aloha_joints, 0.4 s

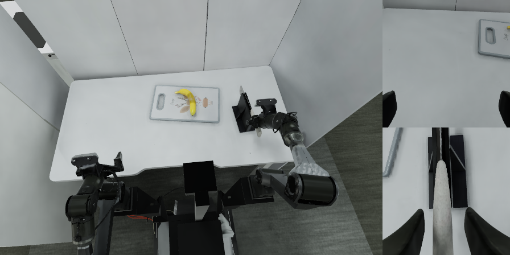R joints -9 63 -31 17 34 -24, 251 -310 141, 51 9 -86, 6 -100 -7, 38. L joints -2 0 -26 2 63 -5, 109 305 225, 83 0 -56, 3 -100 4, 100. Camera -164 0 942, 45 -2 -89, -8 -100 -2
[-0.029, -0.003, -0.451, 0.041, 1.103, -0.094, 1.00, -0.152, 1.103, -0.547, 0.291, 0.601, -0.424, 0.38]

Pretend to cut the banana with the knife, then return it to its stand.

[-0.029, -0.003, -0.451, 0.041, 1.103, -0.094, 1.00, -0.143, 1.120, -0.500, 0.316, 0.547, -0.455, 0.38]
